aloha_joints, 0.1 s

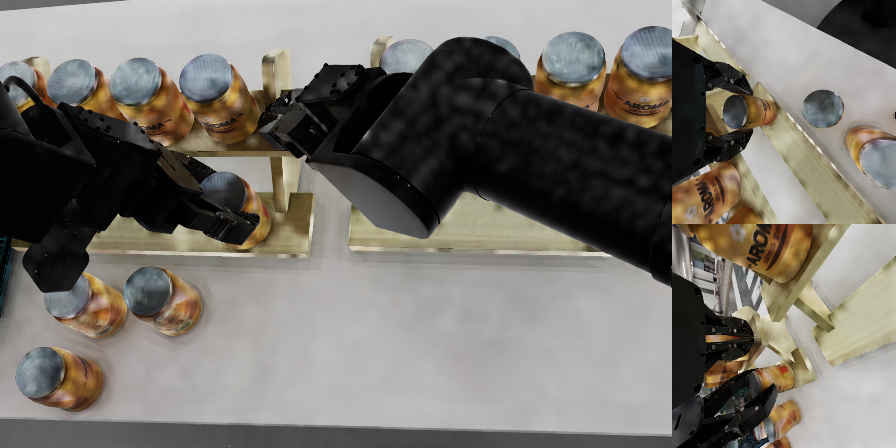R joints -67 -29 90 -79 113 -25 1, 554 22 153, 43 58 -69, -80 60 0, 0. L joints -63 32 -77 -86 -108 -62 -11, 476 83 106, 23 -25 -94, 73 69 0, 65. Camera 158 -192 853, 35 19 -92, 4 -98 -19
[-1.092, 0.563, -1.338, -1.498, -1.881, -1.078, -0.192, 0.67, -1.164, -0.508, 1.573, -1.384, 1.974, -0.433, 0.018, 0.00]

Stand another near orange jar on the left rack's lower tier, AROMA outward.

[-1.090, 0.558, -1.341, -1.497, -1.880, -1.080, -0.203, 0.82, -1.163, -0.503, 1.583, -1.378, 1.972, -0.451, 0.015, 0.00]
